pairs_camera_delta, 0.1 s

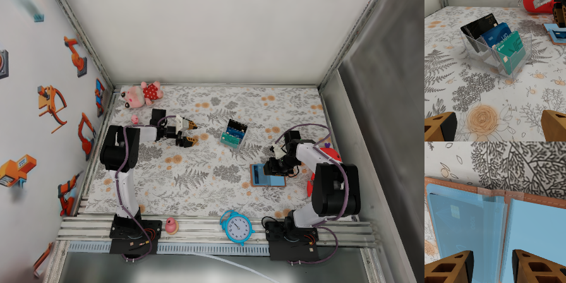R 254 140 971, -36 48 80, 93 14 33, 31. L -79 -35 1030, 97 6 26, 8 86 -50, 66. Camera 946, -1 -48 -87

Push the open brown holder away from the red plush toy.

R: position x=-6 y=+1 z=+1 rotation rx=-0.4 ry=-0.2 rz=+0.3 grip=-1 | L: position x=+0 y=+0 z=+0 grip=+1
